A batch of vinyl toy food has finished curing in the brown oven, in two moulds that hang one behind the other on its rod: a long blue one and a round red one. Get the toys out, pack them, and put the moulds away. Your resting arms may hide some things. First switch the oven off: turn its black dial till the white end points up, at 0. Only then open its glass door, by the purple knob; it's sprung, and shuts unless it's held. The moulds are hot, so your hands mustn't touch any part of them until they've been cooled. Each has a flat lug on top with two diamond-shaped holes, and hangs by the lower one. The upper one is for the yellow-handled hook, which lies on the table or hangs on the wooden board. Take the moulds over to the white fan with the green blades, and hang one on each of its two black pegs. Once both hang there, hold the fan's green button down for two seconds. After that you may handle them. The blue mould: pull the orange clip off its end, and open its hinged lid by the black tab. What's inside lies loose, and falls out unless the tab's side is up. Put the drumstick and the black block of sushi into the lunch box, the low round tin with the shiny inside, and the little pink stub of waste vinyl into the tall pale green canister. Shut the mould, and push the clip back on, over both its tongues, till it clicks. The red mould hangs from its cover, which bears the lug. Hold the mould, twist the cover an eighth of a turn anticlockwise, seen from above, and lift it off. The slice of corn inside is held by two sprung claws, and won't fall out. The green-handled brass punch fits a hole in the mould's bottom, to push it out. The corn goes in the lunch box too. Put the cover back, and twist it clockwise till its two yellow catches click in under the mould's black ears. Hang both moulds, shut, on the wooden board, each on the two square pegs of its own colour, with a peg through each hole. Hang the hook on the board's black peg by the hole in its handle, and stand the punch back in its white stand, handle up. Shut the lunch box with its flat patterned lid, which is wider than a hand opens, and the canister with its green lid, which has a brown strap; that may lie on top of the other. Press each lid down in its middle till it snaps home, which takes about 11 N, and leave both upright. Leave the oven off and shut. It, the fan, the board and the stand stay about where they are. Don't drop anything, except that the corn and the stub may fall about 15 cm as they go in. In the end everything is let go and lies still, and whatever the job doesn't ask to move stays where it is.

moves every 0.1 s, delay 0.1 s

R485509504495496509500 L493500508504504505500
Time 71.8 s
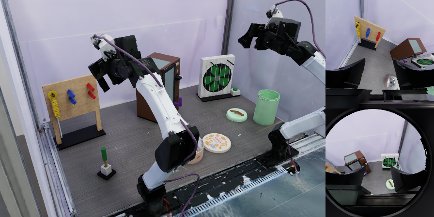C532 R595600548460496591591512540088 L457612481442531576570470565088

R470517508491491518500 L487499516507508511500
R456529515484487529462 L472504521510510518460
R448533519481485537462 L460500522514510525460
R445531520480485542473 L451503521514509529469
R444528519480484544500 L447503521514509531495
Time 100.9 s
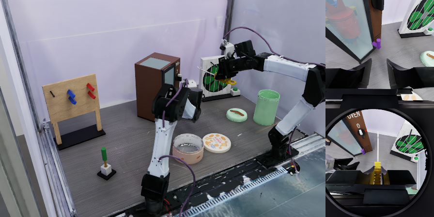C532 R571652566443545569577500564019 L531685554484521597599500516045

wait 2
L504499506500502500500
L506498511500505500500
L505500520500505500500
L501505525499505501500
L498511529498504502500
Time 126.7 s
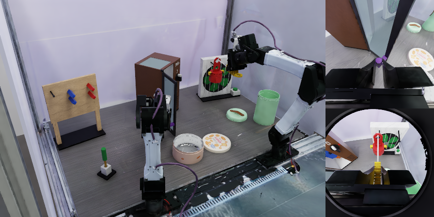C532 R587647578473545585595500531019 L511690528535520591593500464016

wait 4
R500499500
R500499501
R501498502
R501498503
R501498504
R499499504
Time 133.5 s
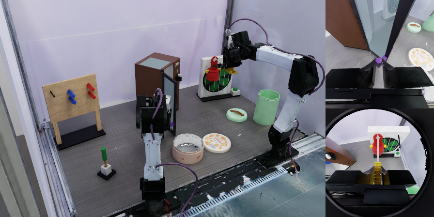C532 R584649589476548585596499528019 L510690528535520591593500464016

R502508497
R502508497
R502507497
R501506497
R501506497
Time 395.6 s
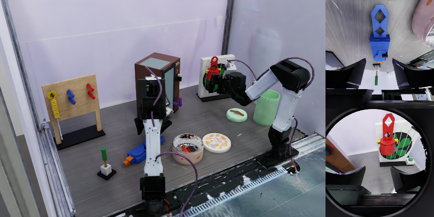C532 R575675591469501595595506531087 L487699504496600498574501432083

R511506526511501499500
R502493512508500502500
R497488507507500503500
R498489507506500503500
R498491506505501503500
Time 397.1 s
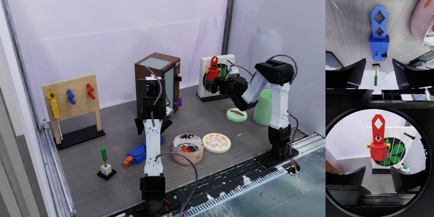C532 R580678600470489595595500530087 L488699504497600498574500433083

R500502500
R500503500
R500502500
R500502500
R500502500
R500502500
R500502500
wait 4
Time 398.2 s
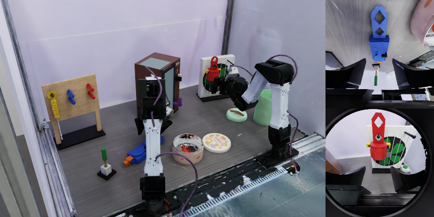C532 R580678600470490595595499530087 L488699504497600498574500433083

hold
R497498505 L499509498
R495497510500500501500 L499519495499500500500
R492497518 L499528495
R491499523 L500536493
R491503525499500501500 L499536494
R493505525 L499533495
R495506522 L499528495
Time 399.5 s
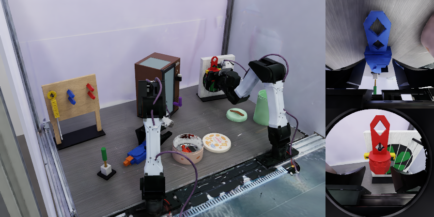C532 R574677615470488595595500530087 L488714503497600497574500433083

R498505513
R499504509
R501504504
R502503501500501500500
R502503500
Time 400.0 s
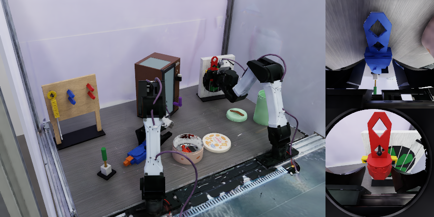C532 R573677619470489595595500530087 L488714504497600497574500433083

R502503500
R502502500
hold
hold
hold
R501501500500500501460 L500500500500500500460
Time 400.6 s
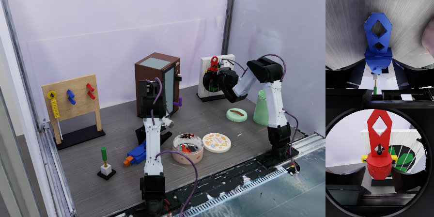C532 R573678619470489595595500530087 L488714504497600497574500433083

R501500499500500501460 L500500500500500500460
R501500499500500500460 L500500500500500500460
R501500499500500500460 L500499500500500500460
R501500499500500500460 L500500500500500500460
R501500499500500500460 L500500500500500500460
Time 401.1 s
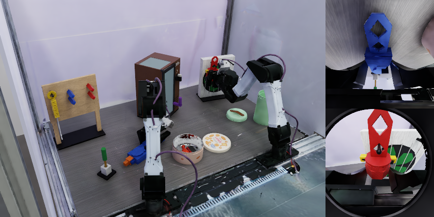C532 R573678619471489595595500530067 L488714504497600497574500433064

hold
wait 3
R501500497 L500486494498500500490
R502500495498500499490 L500472488496500500490
R502497494 L500455487495500500490
R502494493499500500490 L500442483494500500490
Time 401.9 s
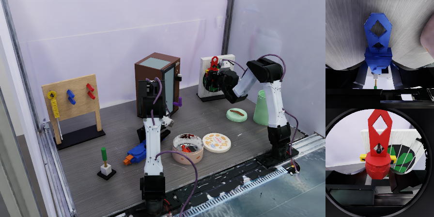C532 R574678619470489595595500530067 L488712505498600497574500433064

R503494492 L500441486497500500490
R503493491 L500444489
R502493491 L500459491501500500490
R502493492 L500471495502500500490
R501493494 L500482492
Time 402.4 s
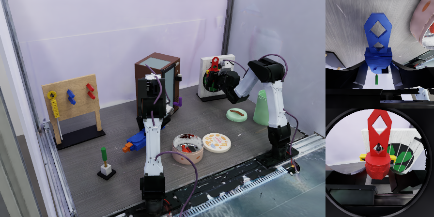C532 R574678617470490595595500531067 L488697506498600497574500433064

R501493496 L500485492
R502493497 L499485493
R502493497 L499485493
R502493497 L500485493
R501493498 L500486494
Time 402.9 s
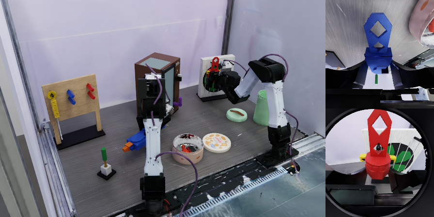C532 R575678616469490595595500531067 L488696506498600497574499433064

R502493500 L500490496
R501494501 L499496498
R501494501
R500494501 L499503501
R500494501 L500503501
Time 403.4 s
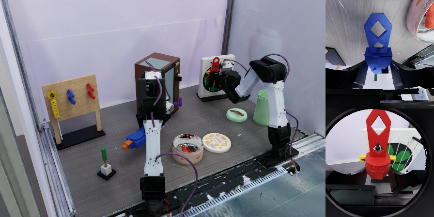C532 R575678615470491595595500530067 L488692504498600498574500433064

R500495501 L500503501
R499495501 L500503501
R499496501 L499503501
R499496501 L499503501
R499496501 L500503501
R499496501 L500503501
R499496501 L500503501
R499496501 L499503501
R499496501 L499503501
R499496501 L499503501
R499496501 L500502501
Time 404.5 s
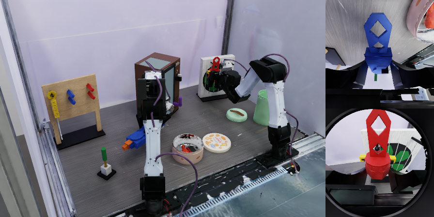C532 R576677615471491595596500529067 L488692504498600498574500433064

R499496501
R499496501
R499496501
R499497500
R499498500
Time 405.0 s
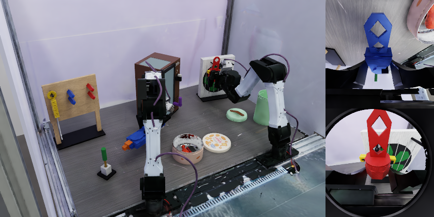C532 R576677616471491595596501529067 L488693504498600498574500433064

hold
hold
hold
hold
hold
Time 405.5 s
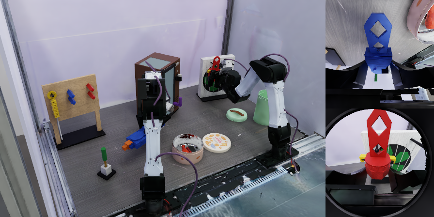C532 R576676616471490595596501529067 L488693504498600498574500433064

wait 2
R499501501
R498501502499500499490
R498501502
R498502501498500499490
R499503500497500498490
R498502500497500498490
R498502500
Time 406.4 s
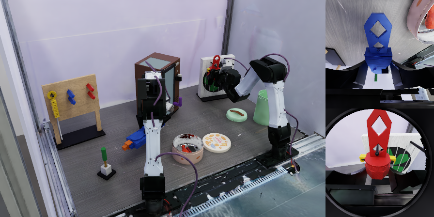C532 R575675616471489595596501529067 L488693504498600498574500433064

hold
R499502498
R499504498
R499503498
R500503499
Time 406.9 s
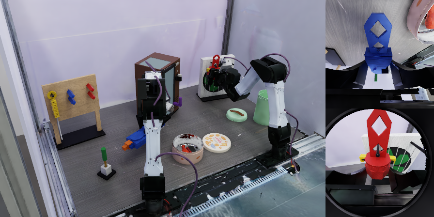C532 R575674617471490595596501529067 L488693504498600498574500433064

R500503499
R501502500
hold
hold
hold
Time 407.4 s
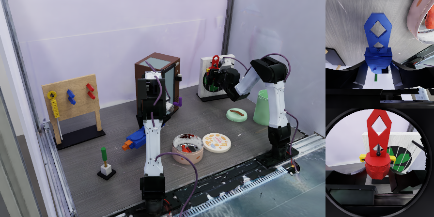C532 R575675616471491595596501529067 L488693505498600498574500433064

R503505494
R506511489499500499490
R506509486
R507506484
R505500485501500500490
R505497485
R504500487
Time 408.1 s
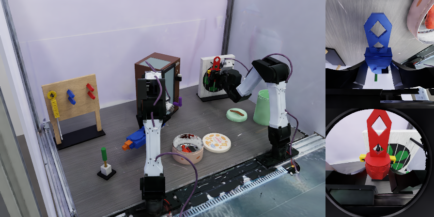C532 R576675613471492595596500529067 L488693505498600498574500433064

R504504488
R504506491
R503507493
R503507495
R503506496
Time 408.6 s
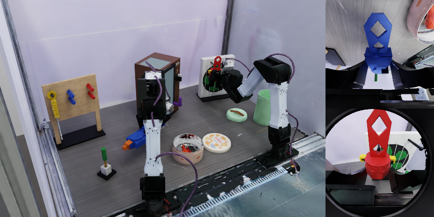C532 R576674610471491595596501529067 L488693505498600498574500433064

R503506496
R503506496
R502506496
R502503498
hold
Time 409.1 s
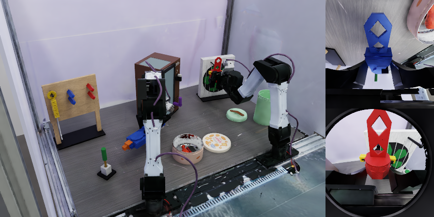C532 R577676609471492595596500529067 L488693505498600498574500433064

hold
hold
hold
R500502500
R500502500
R500502500
R500502500
R500502500
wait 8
R498503490500497500490 L496500501504495498490
R496504481500494500490 L493500502508490495490
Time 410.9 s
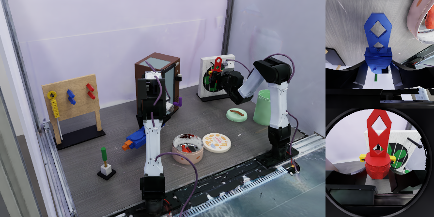C532 R577675609471491595596500529067 L488693505498600498574500433064

R489503463500486501490 L487486506518484493490
R481493450502479502490 L483472508526478490490
R466484436505468504490 L480455512533475489490
R455479428506459505490 L480446515537475489490
R451482425506455505490 L481447517537476489490
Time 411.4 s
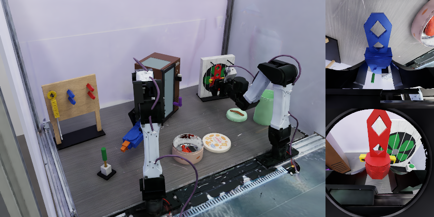C532 R574680593454496589589499546067 L481685505502598519586507450064

R452487424505454504490 L481452517536476488490
R455489423504456504490 L480454519536477488490
R457490423503457503490 L478452521537477489490
R460491424503457503490 L474452522539479491490
R462494425502458502490 L470452522541480493490
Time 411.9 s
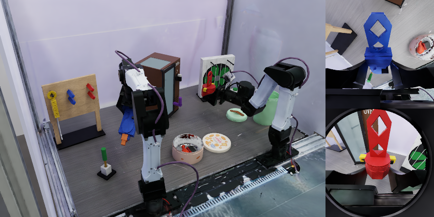C532 R559678567417492555555499583067 L471667508499583555598512483064

R462491429503459503490 L463458520542482496490
R461488430504459503490 L458462518543483499490
R463490431504459503490 L452468514544485502490
R464493432503460501490 L448469511545486506490
R466497437502463500490 L442475507545487510490
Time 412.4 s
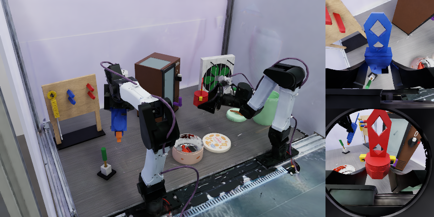C532 R546675541401488509509495599067 L456662507483559579599507515064

R468500439501465499490 L438478504545487514490
R473503450499472499490 L437478499544488517490
R477506461498479498490 L437475493544488520490
R483507477497488498490 L436477490542486520490
R487505490497494498490 L434486486538485519490
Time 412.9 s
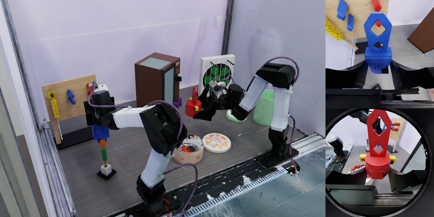C532 R536675520405488471472493596067 L435668502461528588592504539064

R490503499497497498490 L439491496531487515490
R492502503497499499490 L444491506524489512490
R493502503497499498490 L460486518517495510490
R493504503497499498490 L476478526511499509490
R493504502497499498490 L485464525511501511490
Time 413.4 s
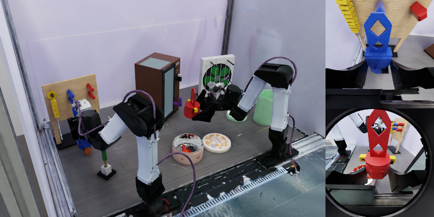C532 R535675518406487468469493595067 L416680502448515584585497553064

R494504502497500498490 L491470520509502509490
R497504501498500498490 L496476512508502508490
R499502500 L497476508507501507490
L497473507508501508490
L496472506508501508490
